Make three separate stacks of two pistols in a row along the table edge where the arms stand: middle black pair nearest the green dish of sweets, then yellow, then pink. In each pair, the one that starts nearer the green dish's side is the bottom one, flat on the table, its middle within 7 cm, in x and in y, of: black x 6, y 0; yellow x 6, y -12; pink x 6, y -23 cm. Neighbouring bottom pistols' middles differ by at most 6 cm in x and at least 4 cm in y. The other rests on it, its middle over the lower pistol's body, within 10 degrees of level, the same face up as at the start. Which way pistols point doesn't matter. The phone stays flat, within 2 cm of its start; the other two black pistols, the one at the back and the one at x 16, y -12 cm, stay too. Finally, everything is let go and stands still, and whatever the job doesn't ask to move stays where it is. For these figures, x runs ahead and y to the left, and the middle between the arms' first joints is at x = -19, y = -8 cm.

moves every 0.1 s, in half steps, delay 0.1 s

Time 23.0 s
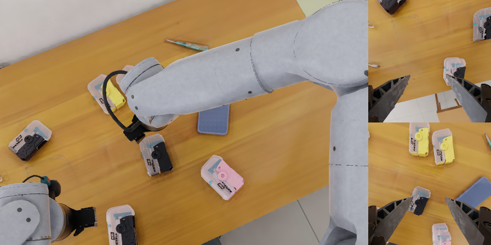C575 R484725304495600507576499565068e553617299 L444721248500600499599500517078e395630193

R435508540503502503500e459534500
R457506525e474532500
R457508521501502503500
R447510532
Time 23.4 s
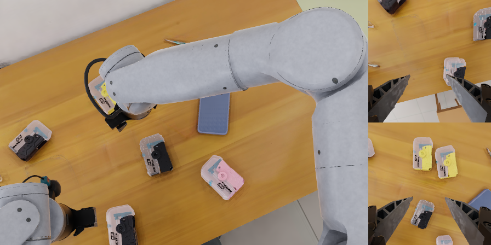C575 R475727311494599508577500564068e546622299 L444721248500600499599500517078e395630193

R440510535504502502500
R455508525
R465512516501500503500e474530494
R469514517e478532495
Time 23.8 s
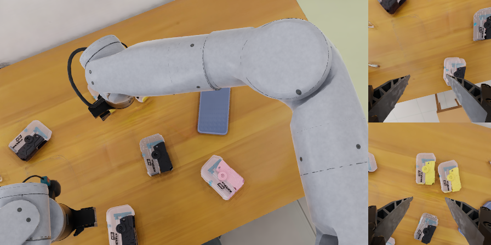C575 R465728318493599510578500562068e538626297 L444721248500600499599500517078e395630193

R473516513502502501500
R475512509
R477510508
R482508508
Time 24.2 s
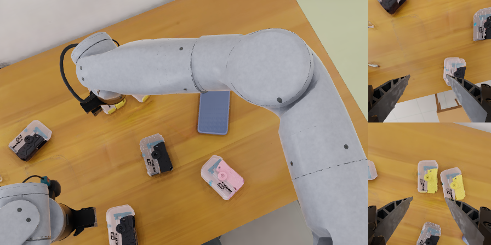C575 R461731321492599511579500562068e534630296 L444721248500600499599500517078e395630193

R487506505502500501500
R487506505
R487506505
R487506505
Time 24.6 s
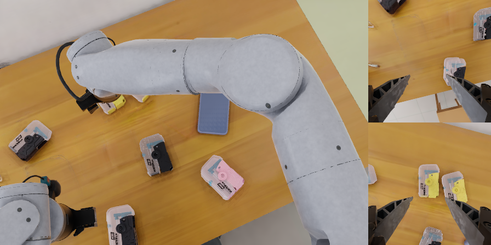C575 R458732323492599511579499561068e531632295 L444721248500600499599500517078e395630193

R488504502
R494502500
R496500498
hold
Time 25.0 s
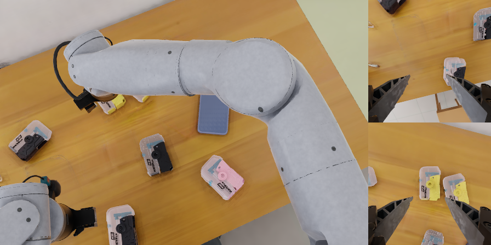C575 R457732323492599511579499561068e529634294 L444721248500600499599500517078e395630193

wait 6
R499518502499502502500
R498536506
R500552506500504500500
R498558504
R499546502
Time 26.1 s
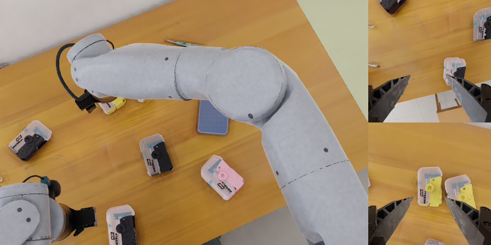C575 R456739325491599512580500560068e527638293 L444721248500600499599500517078e395630193

R500534500
R500518500501500498460
R501508498501500498460
R501502498500500500460
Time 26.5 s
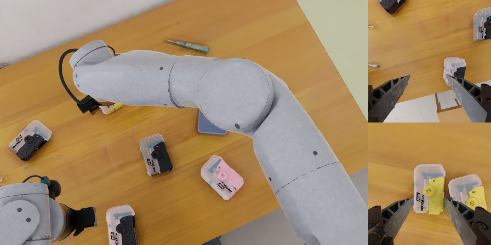C575 R456745325491599512580500560058e525642291 L444721248500600499599500517078e395630193

R503502499500500500460
R503502499500500500460
R504486502
R504472502
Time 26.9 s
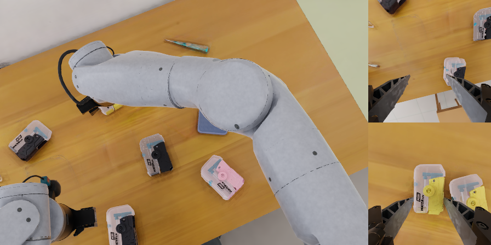C575 R455744324491599512580500560058e525641291 L444721248500600499599500517078e395630193

R504448502
R505434498
R512432486
R522438472
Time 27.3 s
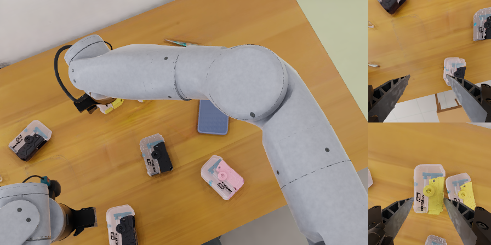C575 R456735322492599511580500560058e528635294 L444721248500600499599500517078e395630193

R518464482
R509486499e517498505
R503498503e507508503
R503502499
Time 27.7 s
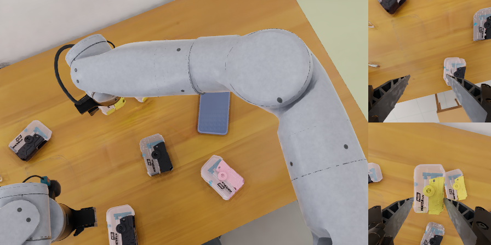C575 R459729320491599512580500560058e533630296 L444721248500600499599500517078e395630193

hold
hold
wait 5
R514500478500502500490
R527500455500504500490
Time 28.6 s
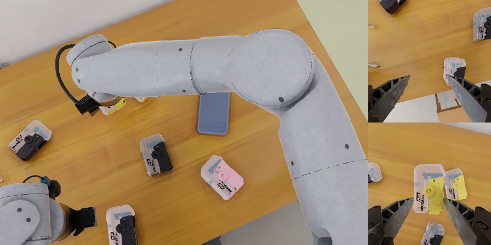C575 R459729319491599512580500560058e535631296 L444721248500600499599500517078e395630193

R535500443498506499490
R538500440498506499490
R541500439500506500490e546512509
R528500460e536518507
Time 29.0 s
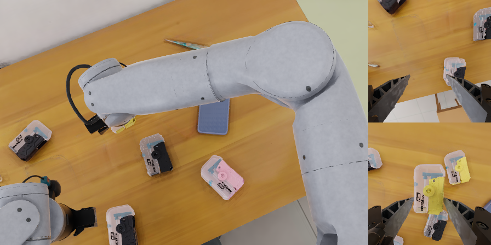C575 R466729307492599512582499557058e541629298 L444721248500600499599500517078e395630193

R526502454497504501490
R533502447499506502490
R540502436498506499490
R530502459
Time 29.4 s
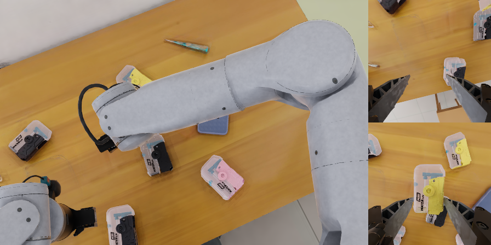C575 R472729297492599512584500554058e548631299 L444721248500600499599500517078e395630193

R527502457500504500490e525518502
R535502447500506500490e530522500
R540506430497506501490
R525504456
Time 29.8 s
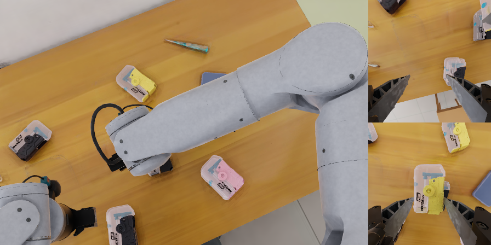C575 R479729287493599513586500551058e552634299 L444721248500600499599500517078e395630193

R527504455498502499490
R535502447500506500490
R542504435498506499490
R529504456
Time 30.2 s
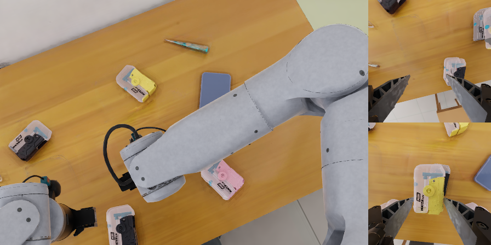C575 R485729277493599513588500548058e555635299 L444721248500600499599500517078e395630193

R527508457498502499490
R533510447500506500490
R543514433499506497490
R527510457
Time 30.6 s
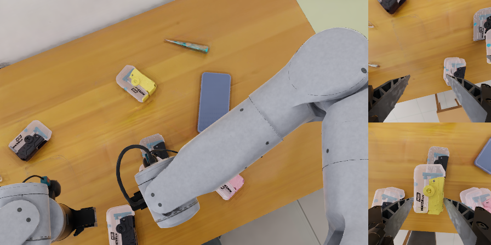C575 R491731267493599513590500544058e556637299 L444721248500600499599500517078e395630193

R521522461498502499490
R524538458500504500490
R527534457
R515536474
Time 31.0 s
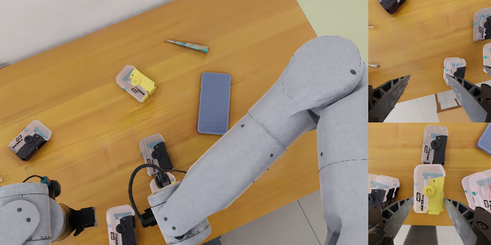C575 R496736260494599513591500542058e555642298 L444721248500600499599500517078e395630193

R506546485
R506544490
R505532493
R501516498500502500514
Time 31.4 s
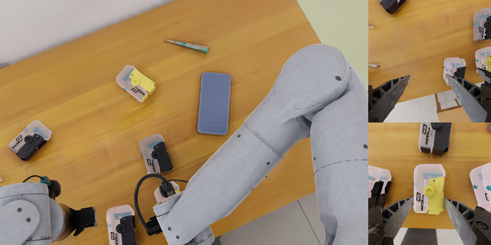C575 R497743257494599513591500542058e553646297 L444721248500600499599500517078e395630193

R501506498500502500512
R500502500500500500510
hold
hold
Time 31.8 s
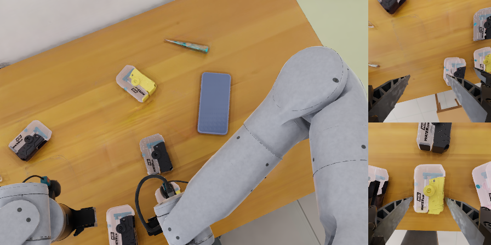C575 R497744257494599513591500542068e553647297 L444721248500600499599500517078e395630193

hold
R500486500
R500470500
R496448505
R495436511
R488434528501502503509
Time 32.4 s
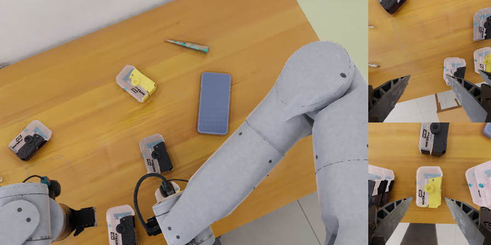C575 R497737257495599512591499542068e554643298 L444721248500600499599500517078e395630193

R484440543501502503509e518444510
R488464534502502501506e508460506
R492486518
hold
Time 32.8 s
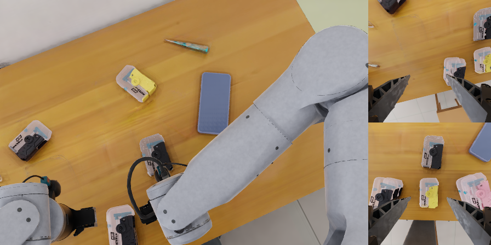C575 R495728262494599513591500541077e557635299 L444721248500600499599500517078e395630193

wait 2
R494500526500496500500
R486500548498490499500
R480498570498490499500
R477498577500492500500
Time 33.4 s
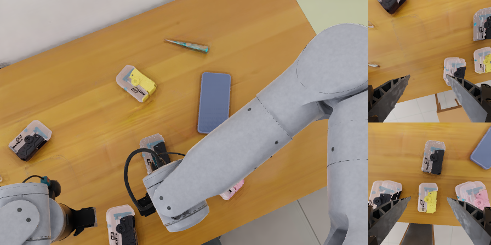C575 R494729268494599511588500547077e558634299 L444721248500600499599500517078e395630193

R476498579500492500500
R485498552
R485498552500496500500
R480500559498490499500
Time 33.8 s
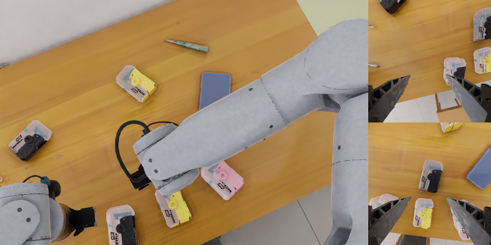C575 R490729280494599510585500552077e560631299 L444721248500600499599500517078e395630193

R475498576500490500500e502504501
R484498550e503508499
R484500548498496499500
R482502560496490498500
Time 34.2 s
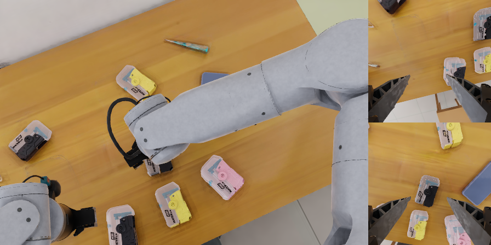C575 R486729292495600508581500558077e560631299 L444721248500600499599500517078e395630193

R474498574500490500500
R482498549500494500500
R483498547500494500500
R477500560498488499500
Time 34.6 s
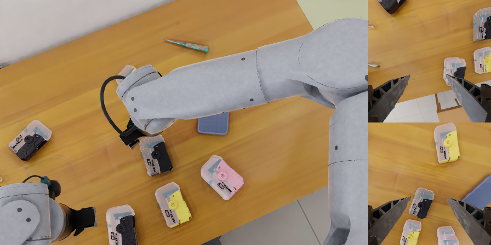C575 R483729303495600506578500563077e557631299 L444721248500600499599500517078e395630193

R474498572499488497500
R483498547
R481500546500494500500e478512500
R478504558498488499500
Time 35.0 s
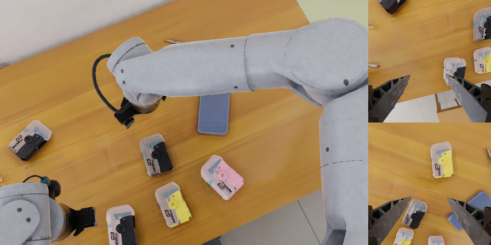C575 R479729315496600505573500569077e552631299 L444721248500600499599500517078e395630193

R476504564498490499500
R480502542
R483506534500496500500
R485510531500494500500e463496495
